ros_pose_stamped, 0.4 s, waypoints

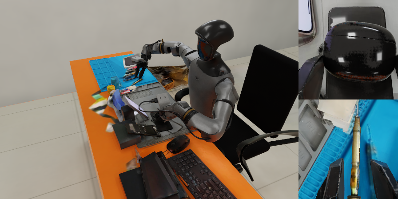R 194 -413 39, 48 31 -82, 50 -86 -2, 24. L 209 -30 39, -7 -70 -71, -100 8 1, 58. Camera 552 701 723, -29 -75 -59, -93 36 0
right_pose: {position: {x: 0.1937, y: -0.4130, z: 0.0393}, orientation: {x: -0.922, y: -0.245, z: -0.287, w: 0.089}}
right_gripper: {position: 0.0238}
left_pose: {position: {x: 0.2090, y: -0.0300, z: 0.0394}, orientation: {x: 0.630, y: -0.678, z: 0.252, w: 0.282}}
left_gripper: {position: 0.0584}

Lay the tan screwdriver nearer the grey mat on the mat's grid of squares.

right_pose: {position: {x: 0.1949, y: -0.4141, z: 0.0428}, orientation: {x: -0.921, y: -0.249, z: -0.288, w: 0.084}}
right_gripper: {position: 0.0248}
left_pose: {position: {x: 0.2114, y: -0.0284, z: 0.0394}, orientation: {x: 0.632, y: -0.677, z: 0.255, w: 0.280}}
left_gripper: {position: 0.0483}
